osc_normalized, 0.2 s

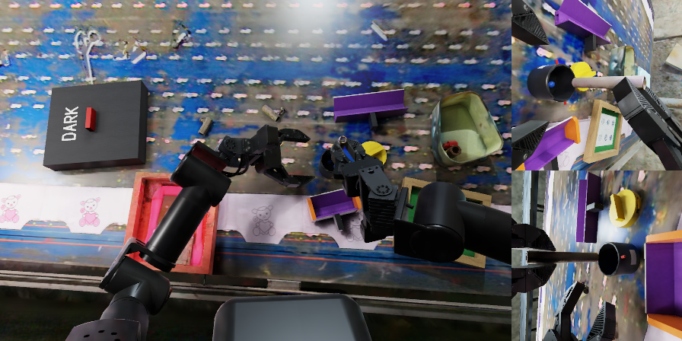R 464 -128 184, 74 19 -64, -25 97 -1, 18. L 464 -68 81, 9 -88 -47, -99 -10 0, 100. Camera 153 -3 1015, 28 9 -95, 4 -100 -8

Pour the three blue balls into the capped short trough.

[-0.006, 0.002, -0.010, 0.000, 0.000, 0.000, 1.00, 0.001, -0.002, -0.003, 0.000, 0.000, 0.000, -0.93]
